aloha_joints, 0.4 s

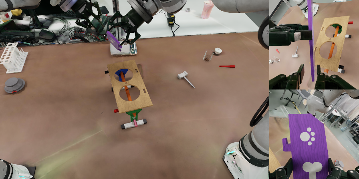R joints 17 20 17 -92 61 105 -145, 433 32 405, -45 77 -44, 53 63 56, 72. L joints -20 21 -6 -80 -42 97 140, 525 90 412, -33 -61 -72, -44 77 -45, 30. Camera -202 3 857, 62 -6 -79, -10 -99 0
[-0.349, 0.372, -0.107, -1.396, -0.738, 1.686, 2.449, 0.34, 0.304, 0.344, 0.300, -1.607, 1.060, 1.841, -2.527, 0.82]

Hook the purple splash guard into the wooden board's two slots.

[-0.349, 0.372, -0.107, -1.396, -0.738, 1.686, 2.449, 0.34, 0.302, 0.353, 0.301, -1.595, 1.046, 1.844, -2.503, 0.36]
